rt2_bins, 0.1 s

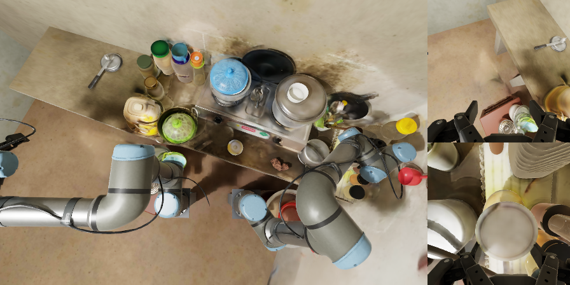R 222 -723 130, 0 0 -100, -41 -91 0, 84. L 223 763 399, 35 19 -92, 71 -70 13, 88. Camera 73 -14 1192, 23 0 -97, 2 -100 0

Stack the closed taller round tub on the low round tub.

0 128 128 127 128 128 128 39 128 128 128 128 128 128 0
